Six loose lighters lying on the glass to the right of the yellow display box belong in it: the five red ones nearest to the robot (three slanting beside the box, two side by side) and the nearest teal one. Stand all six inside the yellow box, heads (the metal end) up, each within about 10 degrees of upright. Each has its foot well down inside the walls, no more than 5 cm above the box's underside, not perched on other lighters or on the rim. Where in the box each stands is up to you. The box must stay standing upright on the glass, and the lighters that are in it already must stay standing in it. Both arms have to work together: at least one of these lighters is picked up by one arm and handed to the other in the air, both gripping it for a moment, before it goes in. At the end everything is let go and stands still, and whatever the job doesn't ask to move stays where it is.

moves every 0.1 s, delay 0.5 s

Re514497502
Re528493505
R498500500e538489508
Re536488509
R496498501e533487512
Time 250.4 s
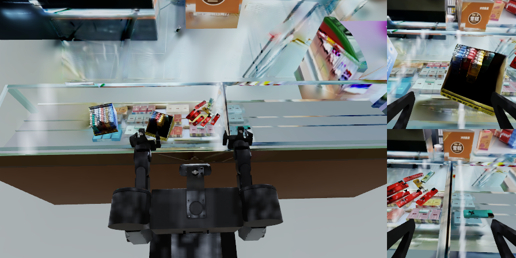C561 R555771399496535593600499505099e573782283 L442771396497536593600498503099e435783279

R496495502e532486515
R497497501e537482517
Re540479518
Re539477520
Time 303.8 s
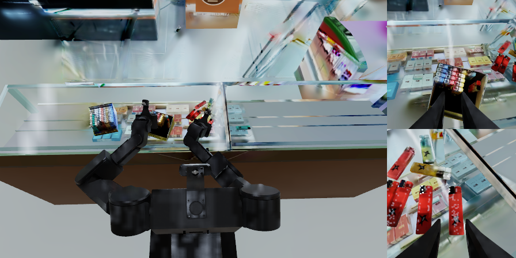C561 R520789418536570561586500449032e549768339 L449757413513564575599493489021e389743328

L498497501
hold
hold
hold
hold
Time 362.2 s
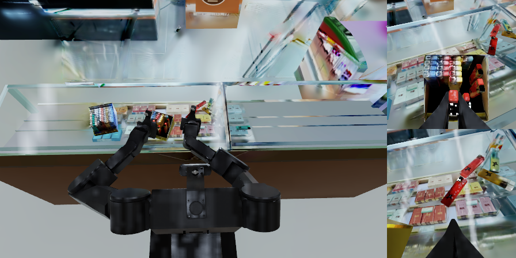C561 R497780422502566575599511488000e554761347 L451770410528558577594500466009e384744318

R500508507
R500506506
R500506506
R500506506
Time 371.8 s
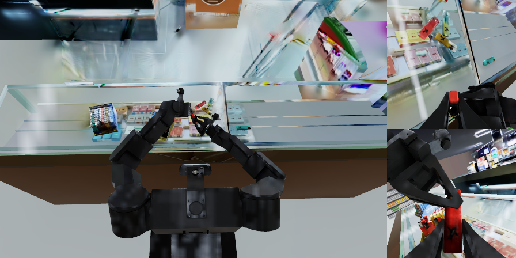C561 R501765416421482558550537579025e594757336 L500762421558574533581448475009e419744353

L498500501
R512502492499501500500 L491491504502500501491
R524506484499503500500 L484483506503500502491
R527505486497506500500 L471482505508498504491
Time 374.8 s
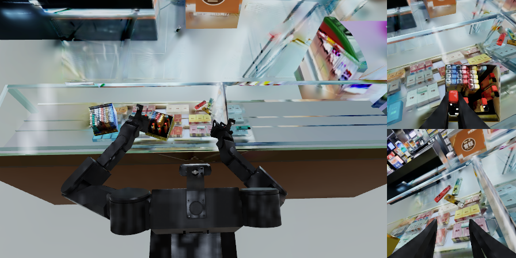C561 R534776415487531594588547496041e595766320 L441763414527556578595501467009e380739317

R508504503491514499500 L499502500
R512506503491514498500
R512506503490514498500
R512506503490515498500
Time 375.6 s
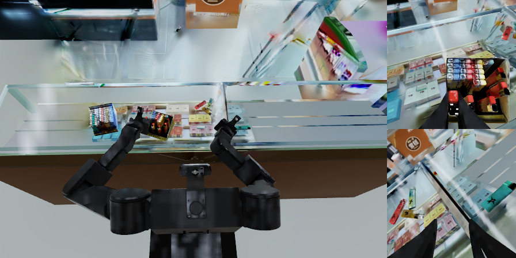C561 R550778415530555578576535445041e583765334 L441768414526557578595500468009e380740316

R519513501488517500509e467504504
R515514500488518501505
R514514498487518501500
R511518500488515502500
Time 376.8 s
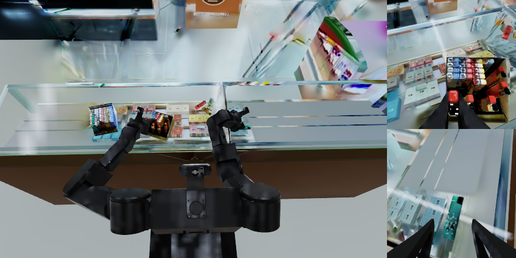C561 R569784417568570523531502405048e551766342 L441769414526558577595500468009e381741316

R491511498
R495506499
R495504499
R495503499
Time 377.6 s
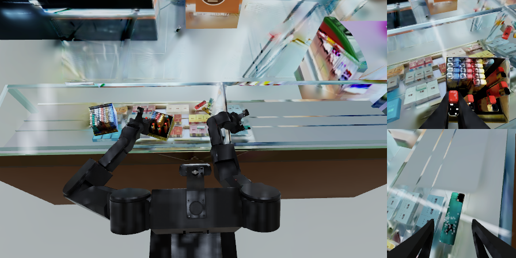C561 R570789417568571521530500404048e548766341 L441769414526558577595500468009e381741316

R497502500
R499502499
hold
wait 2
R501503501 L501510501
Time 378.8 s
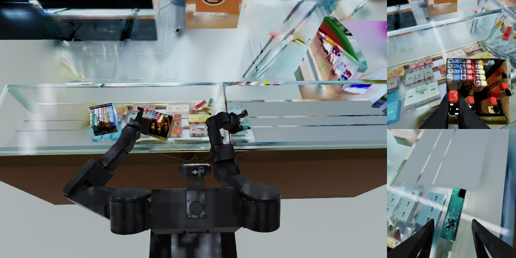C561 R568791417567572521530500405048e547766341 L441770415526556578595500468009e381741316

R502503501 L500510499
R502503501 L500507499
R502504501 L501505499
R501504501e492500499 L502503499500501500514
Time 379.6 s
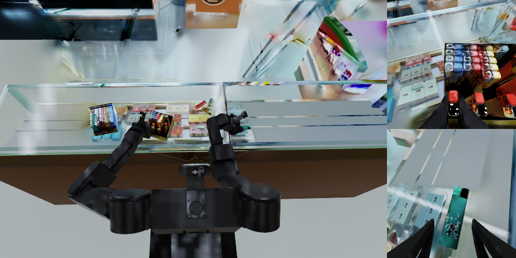C561 R570795418568570522530500405048e546766341 L441781415526557578595500468009e383745316

R503503499499501501495 L496487498
R503503498499501501492 L497479497
R503503499499501501494 L496474497
R503503499499501501490 L495471498
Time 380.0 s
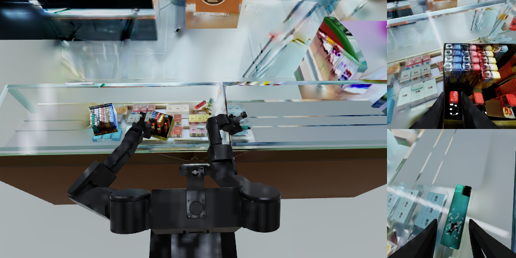C561 R569796418568570522531500405036e544766341 L442781415526557578595500468021e383745316

R503503499499501500491 L494468499
R500490498500499500492 L496466500503500500500
R497478498501498501492e500503496 L496466501503500500500e495494498
R492474502507493499490e498509487 L500469500502501499500e497496500
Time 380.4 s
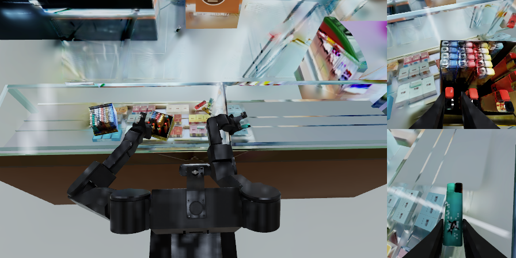C561 R569796418568570522530501405024e543766341 L442780413527559576594499467021e383744316

R487480502510490501490 L503472500502500498500
R481486499511486501490 L509477499500501498500
R479487499513484502490 L512476500499502497500
R480483500514485501490 L515477502499502496500
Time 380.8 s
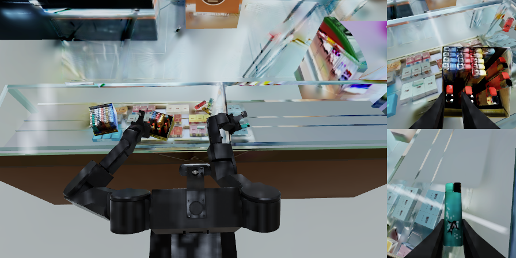C561 R568794418566572521531499405022e544766341 L441773412526560575595499468021e381742315

R482481500514485501490e521512480 L520480501498502495500
R481481501514485501490e526510483 L524482501497502495500
R490478500514485496490 L525482501497502495500
R487483498513485500490 L526484500496502494500
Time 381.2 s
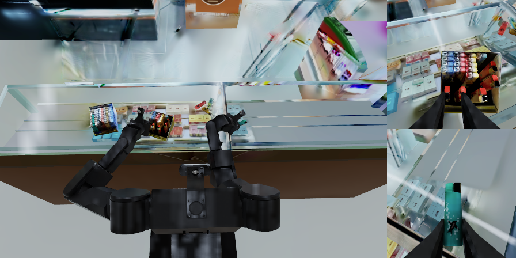C561 R563790419559571538546509412022e544771334 L443768411527562573595497468021e381742316

R481485498513484501490 L525486499496503494500
R483484497513485501490e524506482 L525486500496503495500
R485484498512485501490e528504485 L524487500496502496500
R488481499513484498490 L526487500496503495500
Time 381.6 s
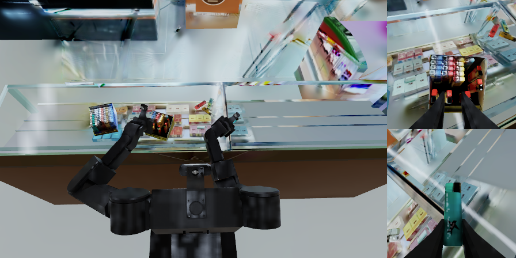C561 R553786419545565561564525427022e549776325 L449764411531566569594490468021e384742320

R483485497513485501490 L526490498495503495500
R482487495512485501490 L524490499495502496500
R484488496511485500490e523501486 L525489499495503496500
R486486497512485500490e526499490 L525489500495503495500e517505514
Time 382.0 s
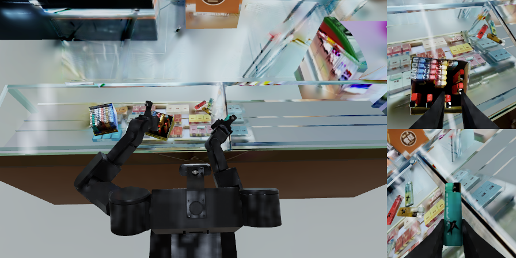C561 R544784419525556579577538448022e554779317 L457762411536569563593480468021e388744325

R484487497512484500490 L522491501495502495500e517505513
R483489495511485500490 L521492502495501495500
R483490495510485500490 L518489503495500496500
R482491496511485501490 L519488503495500496500
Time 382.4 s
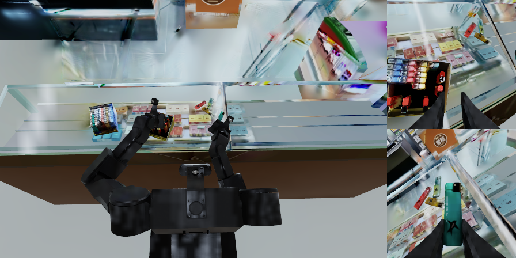C561 R536780419504543590585547474022e561781311 L466760410542572555590472468021e394746331

R483493497511485500490 L522489501495502495500
R483498496509485499490 L521490502495502495513
R484499497508485499490 L520491503495501495513
R483497499509485500490 L519491504495501496507e510491516
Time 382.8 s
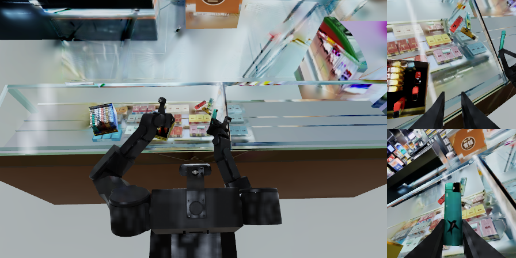C561 R528775419482527594586551502022e569781308 L476759408548574547588463469021e400748336

R482496500510485500490 L518492503495501496500e509489516
R483494502510485500490 L513494507498500499500
R484495501510485499490 L515497506497501498500
R492500502505492498490 L511498504
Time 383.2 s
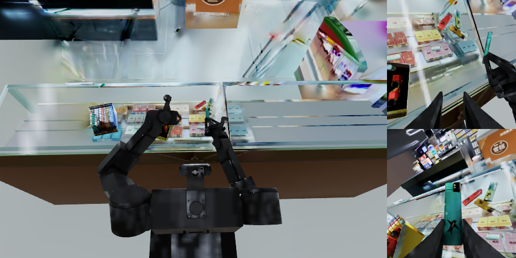C561 R519771417459511591580552530022e576779308 L484757408553574540584455471029e406749341

R494500502504493499490 L506497506
R488496498507490501490 L504498507e500490508
R490497502506491499490 L506498507e501489509
R497500503503495498490e509491513 L503497505
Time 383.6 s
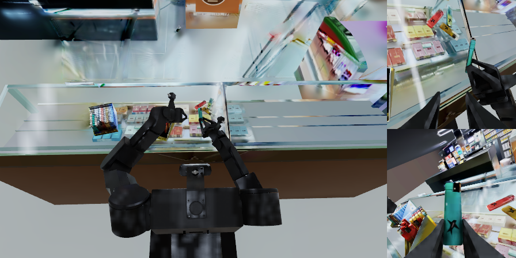C561 R510768416439496579569548555022e581776312 L490756409557574534582449474033e410747345

R498500501503496499490 L501498506
R495499499504495499490 L502498505
R494498501504494499490 L504498506
R493497500504494499490 L504497506
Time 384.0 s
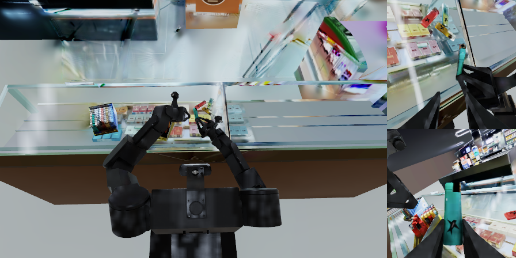C561 R505767416430489570560544567022e583773318 L494756411559574533581447474033e412746347

R495497501504495499490 L504497506
R496499500503495499490 L503497505
R499500501502498499490 L502496503
L501496502
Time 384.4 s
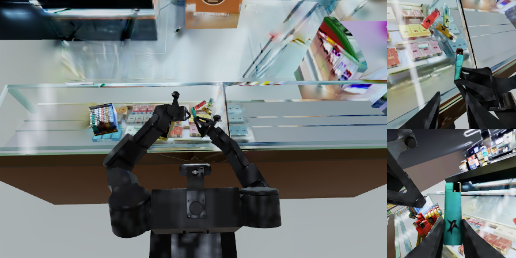C561 R503766416425486564555541573022e584771322 L494757412558575533581448475033e413745348

L501495502
L501495502
L501495502
L501496502
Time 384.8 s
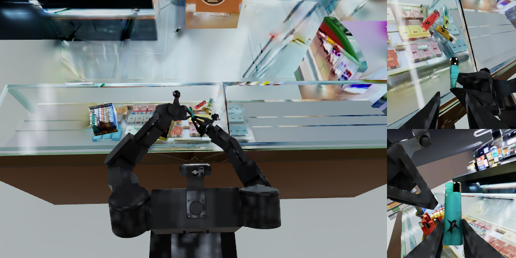C561 R500765416421482558549538578022e583770325 L495758413558575533581448475033e414745349

hold
R500498500
R499498500
hold
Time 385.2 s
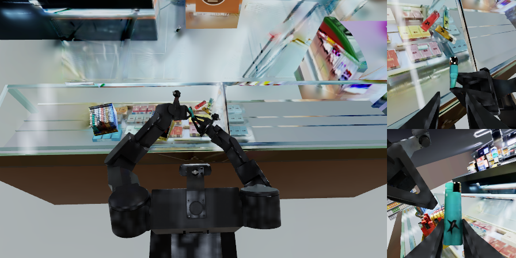C561 R500765416421482558549538578022e584769326 L495757414558574533581448474033e414745349

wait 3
L507504510
L513509520
L512510519498499500493
L506509512498499500493
L499506508499499500490
L499504505499499500494
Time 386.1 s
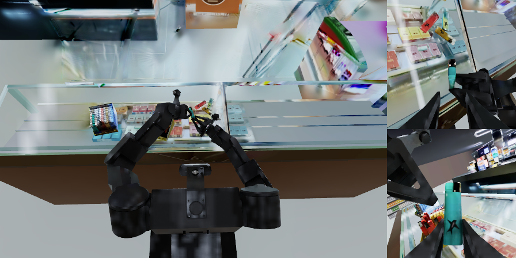C561 R501765416421483558549537579022e584769326 L496757415558574533581448473033e414744350

L500500503500500500477
L501499501500500500480
L500499500500500500491
L500499500500500500492
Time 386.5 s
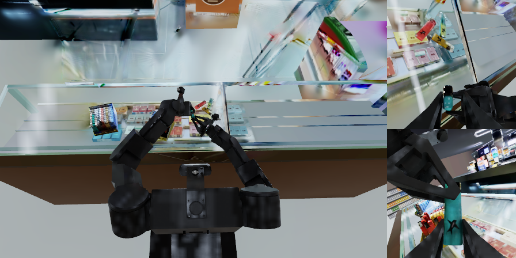C561 R501765416421483558549537579022e584769326 L500760421559574533581447474024e419744353

L500499500500500500492
hold
hold
R499500499500500500521
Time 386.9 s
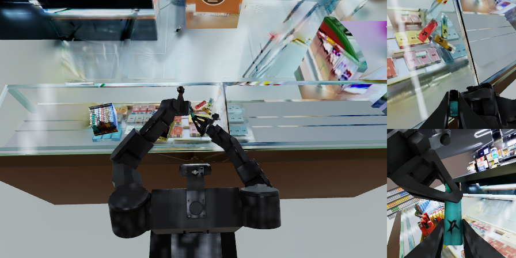C561 R501765416421482558549537579022e584769326 L500760422559574533581448474009e420743353

R499500499500500500521
R500501499500500500514
hold
hold
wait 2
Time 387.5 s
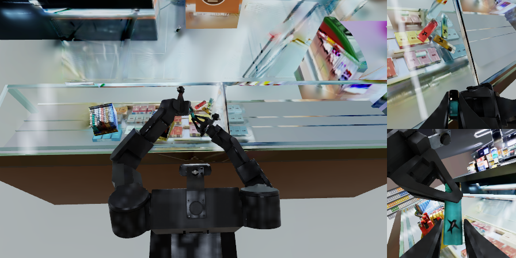C561 R501765416421482558550537579033e584769326 L500760422559574533581448474009e420743353

R512502492499501500500 L495491501502499501491
R524504484499501499500 L490483503503499502491
R532504483498506496500 L478483496509499505492
R536502490496511493500 L466489489515498508491
R518491492499506497500 L470500487510499507491
R514487493500506497500 L474507482507499507491
R521493496497510493500 L474504479511499508492
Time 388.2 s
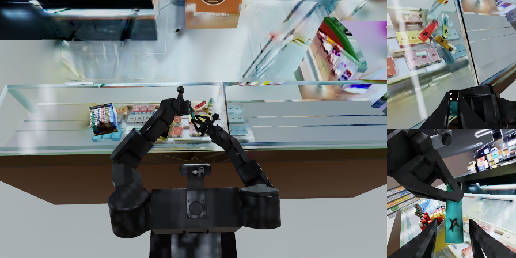C561 R502765414420483558550536579041e586769325 L500759422558574533581448475009e419743353

R520494493498508495500 L478503479510500506492
R520493493499508495500 L470506481509498507492e473506476
R523494496497511492500 L470504479512498508492
R519492494498508495500 L477504479508500506492
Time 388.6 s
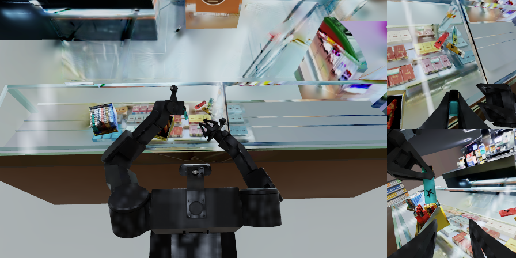C561 R512767411426492567561536571041e592770316 L490754420550573546587460470009e410741350

R518491494499507495500e510497490 L472504480509499508492
R523494495497511492500e510497490 L470501480513498508492
R518495493498507494500 L475507478507500506491
R516494492498507495500 L476512481506499507491
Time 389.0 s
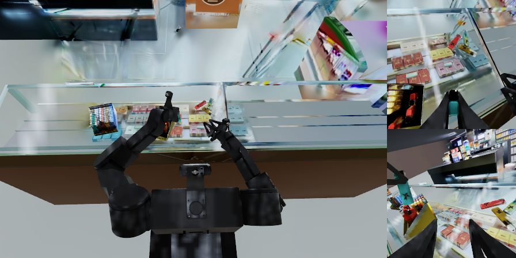C561 R520767410436504577574532559041e595770310 L481753414541569559591474467009e403742343

R524496494496512492500 L476510483510499507491
R515493494498507496500 L482523483505500505491
R504493496 L487530490501499504491
R504497499 L495525495
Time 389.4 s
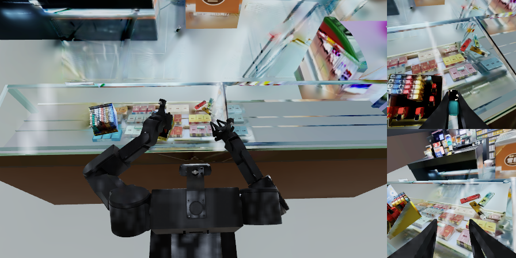C561 R528766410448513585584527547041e597770307 L471753408533563571594488467009e394742335

R504499500 L496523497
R504499500 L496521499
R504499500 L497519499
R504499499 L498517498
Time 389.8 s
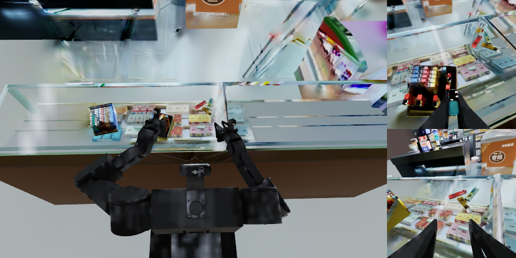C561 R533765408459520589590522537041e598770304 L464757404528556578595498468009e388743327

R503499499 L499516498
L500516498
L500516498e504509494
L500516497e503509494
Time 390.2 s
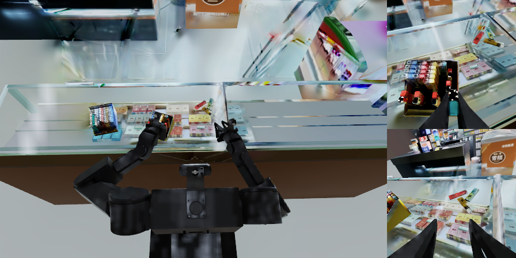C561 R533765408459520589590522537041e598770304 L463763404527556578595499468009e388745324

L499512498
L496505501
L497503501
L497502500
